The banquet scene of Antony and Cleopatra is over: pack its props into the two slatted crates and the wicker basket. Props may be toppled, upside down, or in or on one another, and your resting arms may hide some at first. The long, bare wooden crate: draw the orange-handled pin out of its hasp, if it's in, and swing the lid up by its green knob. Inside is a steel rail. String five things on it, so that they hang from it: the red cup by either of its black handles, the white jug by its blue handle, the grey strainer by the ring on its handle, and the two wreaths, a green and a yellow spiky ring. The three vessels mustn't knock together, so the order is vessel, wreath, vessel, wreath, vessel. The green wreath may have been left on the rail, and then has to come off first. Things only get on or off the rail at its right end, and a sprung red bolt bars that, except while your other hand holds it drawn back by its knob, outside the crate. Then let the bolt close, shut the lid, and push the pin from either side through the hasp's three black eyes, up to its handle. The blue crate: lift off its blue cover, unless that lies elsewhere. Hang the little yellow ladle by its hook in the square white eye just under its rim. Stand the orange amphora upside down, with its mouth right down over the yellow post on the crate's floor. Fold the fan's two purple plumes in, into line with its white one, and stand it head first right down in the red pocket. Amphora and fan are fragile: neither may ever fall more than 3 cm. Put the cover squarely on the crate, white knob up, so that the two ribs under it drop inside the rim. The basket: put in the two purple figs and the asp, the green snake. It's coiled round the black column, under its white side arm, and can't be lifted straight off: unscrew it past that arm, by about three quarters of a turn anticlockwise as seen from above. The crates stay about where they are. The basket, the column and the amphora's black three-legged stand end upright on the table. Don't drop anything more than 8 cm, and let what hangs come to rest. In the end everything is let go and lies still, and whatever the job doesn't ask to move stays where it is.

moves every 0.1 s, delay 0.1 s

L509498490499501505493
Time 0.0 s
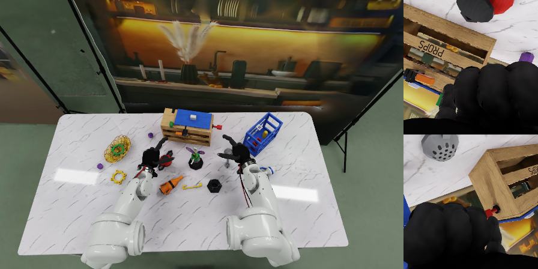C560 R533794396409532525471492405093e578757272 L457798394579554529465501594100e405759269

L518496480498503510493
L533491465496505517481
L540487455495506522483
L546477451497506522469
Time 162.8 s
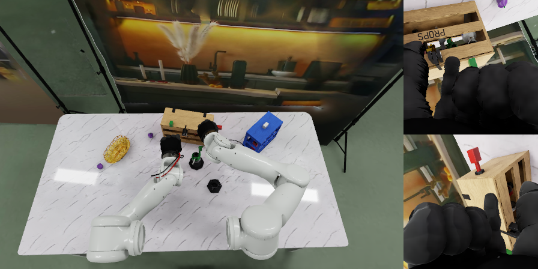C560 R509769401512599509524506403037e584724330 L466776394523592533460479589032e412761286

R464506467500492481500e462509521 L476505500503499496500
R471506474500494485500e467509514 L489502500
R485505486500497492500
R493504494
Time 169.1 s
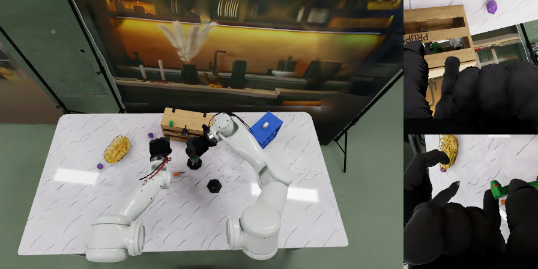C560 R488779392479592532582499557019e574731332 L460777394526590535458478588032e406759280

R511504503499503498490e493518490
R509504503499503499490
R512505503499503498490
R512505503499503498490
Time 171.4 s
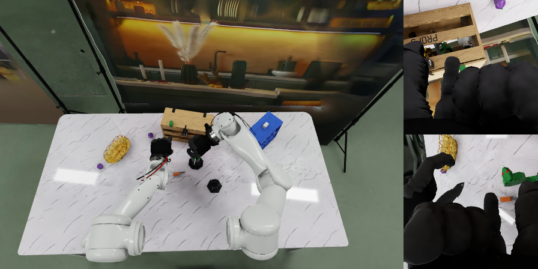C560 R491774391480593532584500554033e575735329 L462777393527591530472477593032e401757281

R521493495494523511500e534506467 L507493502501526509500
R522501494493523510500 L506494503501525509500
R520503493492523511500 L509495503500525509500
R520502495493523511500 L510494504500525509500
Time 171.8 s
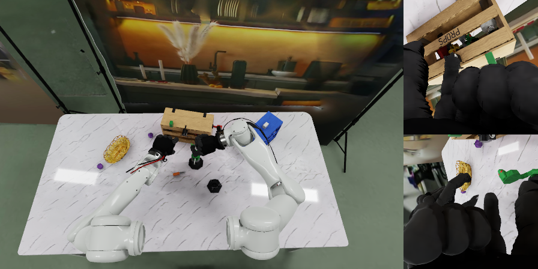C560 R498770391475592531596518523033e586738316 L467776392526595519512477597032e392750287

R519501494493523512500 L514492503500526509500
R519501494493524512500 L517490503500526509500
R520502494493524512500 L524488503501525509506
R519502493493523512500 L529486504501525509506
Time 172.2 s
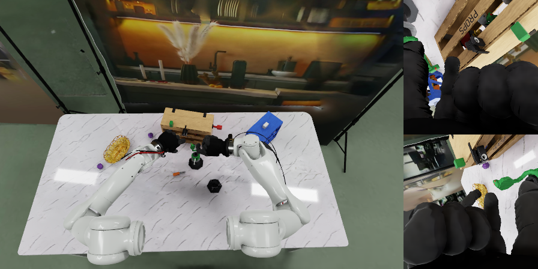C560 R507769390470590531592537483033e588747297 L475773392517598508555484582035e390744300

R518502494493523512500 L530488502500526508505
R518501494492524512500 L525491504500526508500
R518500494492524513500 L521496504500526508500
R517499494493523513500 L520497504500526508500
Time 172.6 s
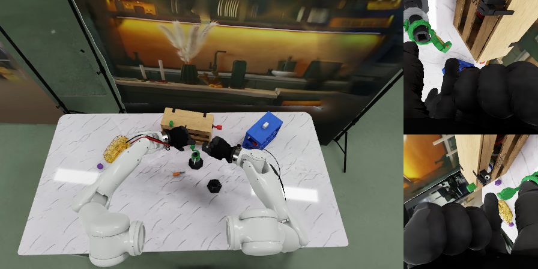C560 R514769389465588533573548450033e584753280 L486770392508600502583492555039e396738315

R519500495493523513500 L516498503500522507500e515472537
R520499495493523513500 L514497503500517506500e512470533
R527496493491521515500 L505500503500509505500
R534493491490518518500e472506470 L503500503500503502500
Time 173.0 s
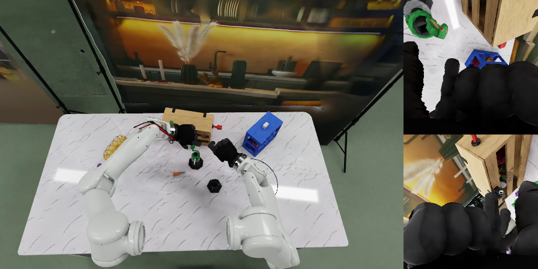C560 R523768387459584535543552426033e577757268 L491770393500600500595500533039e400731327

R543489492493502515500 L500501501
R546486491496487513500 Le492484506
R548488496500480507500 Le491480507
R541490498502477504500 L497501502
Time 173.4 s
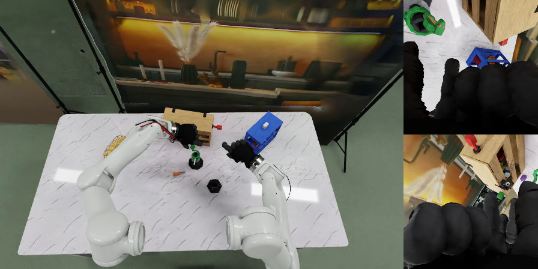C560 R538762383439576522542555428033e582752266 L491770393500600500595500532039e400727329

R548498497501481502500e556460528
R558505496501486499500e553454523
R559521493498502495500 Le493482505
R556530495497517493500 Le492480506
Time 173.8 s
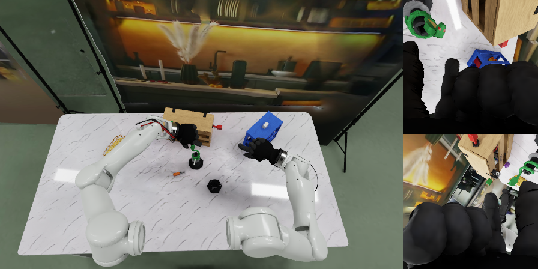C560 R558762382436576513554557437033e597742271 L492769392501600500595499532039e399725330

R548533491496524493500 L496501501
R543531492497526493500
R533524492498522495500e484505468
R528521493498518496500e486504476 Le495486504
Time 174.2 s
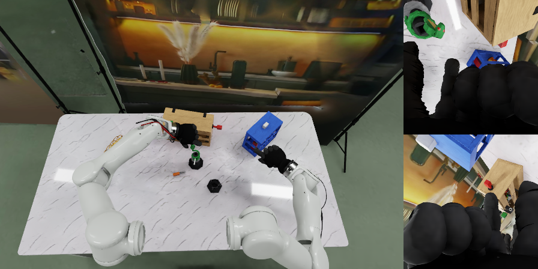C560 R576775380451582530534550420033e594742261 L491770393500600500595500532039e398721331

R514511496499510498500 Le496486504
R504504498499503499500 L498501501
hold
hold
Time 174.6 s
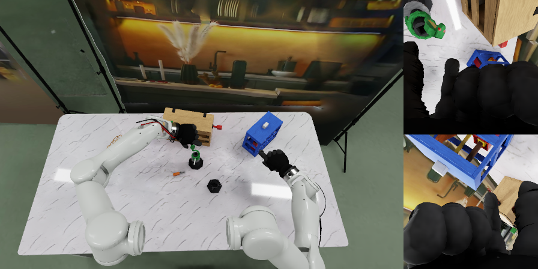C560 R580777379455583533528548417033e592743256 L491770393500600501595500532039e397719331

hold
hold
hold
hold
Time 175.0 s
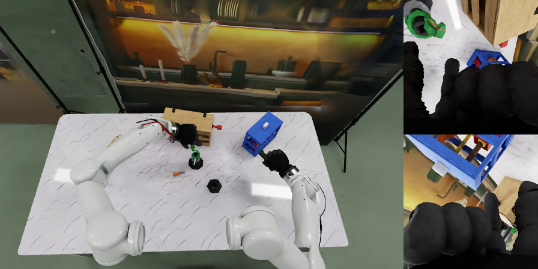C560 R580777379456583533529548417033e592743256 L491770393500600500595500532039e397719331

hold
hold
L501513501501497499500
L501526502502494498500
L500532497500496499500
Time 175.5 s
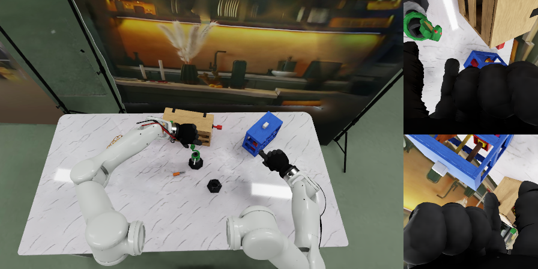C560 R580777379456583533529548417033e592743256 L491772394501600502594498535039e397719331

L501528496
L501515498
L502506498
L502501499500500500460
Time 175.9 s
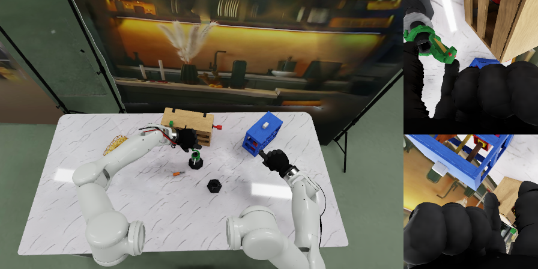C560 R580777379456583533529548417033e592743256 L491781393501600502593498538039e397723329

L502500499500500500460
L502500499500500500484
L502500499500500500484
L501500499500500500484
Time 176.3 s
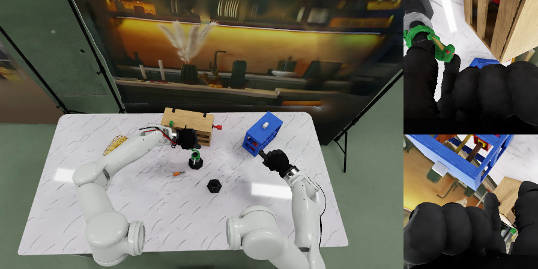C560 R580777379456583533529548417033e592743256 L491781394501600502593498538019e397723329

hold
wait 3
L500499498499494501490
L499499498498487501490
L497498496499477501490
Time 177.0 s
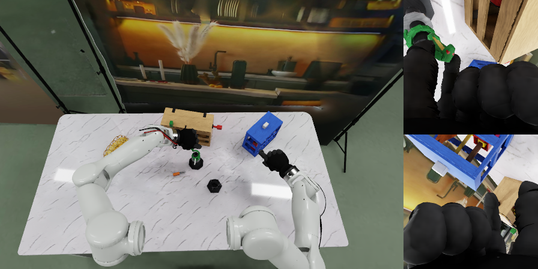C560 R580777379456583533529548417033e592743256 L492781393500600501589500546019e396725327

L496498495500470500490
L497498490500468499490
L498499489500468499490
L500499489499468500490
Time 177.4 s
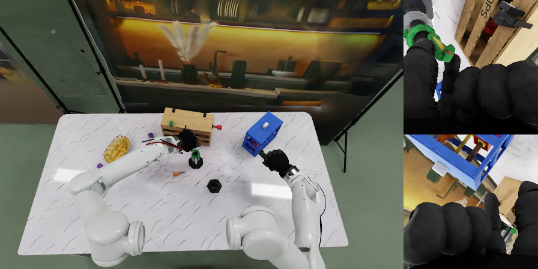C560 R580777379456583533529548417033e592743256 L489780392500600501557499582019e394730322

L502499489499468500490
L505499489500469499490
L506499489500469499490
L507500489499469499490e537519506
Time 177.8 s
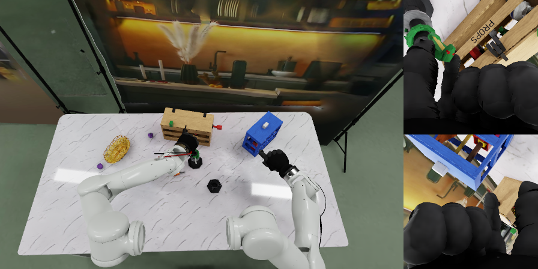C560 R580777379456583533529548417033e592743256 L489780389499600501511499599019e402737322

L508500490499469499490e543516508
L508501492499475499490
L508501494499482499490
L504501498500491500490
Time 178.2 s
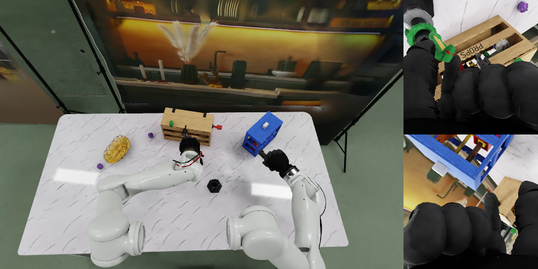C560 R580777379456583533529548417033e592743256 L491779386500600500473500596019e414742324

L502501499e507508495
Le503507494
hold
hold
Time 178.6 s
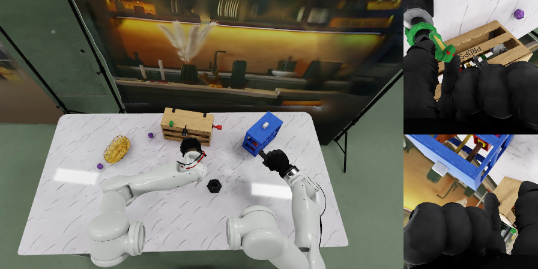C560 R580777379456583533529548417033e592743256 L491779386500600501472499596019e418743324

hold
L500501500500496500490
L500501499500492500490
L502500498499486500490e529517488
L503500497499481500490e555541456
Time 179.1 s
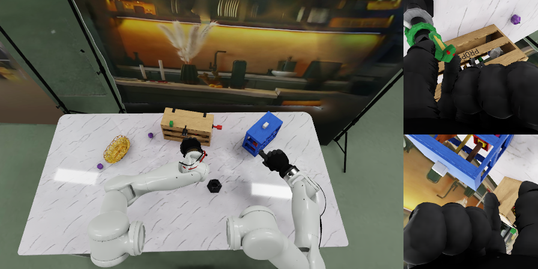C560 R580777379456583533529548417033e592743256 L491779386499600501464498593019e422745323

L505503495498483499490
L503509492496487497490
L501505497498494499490
L500503499e509504491
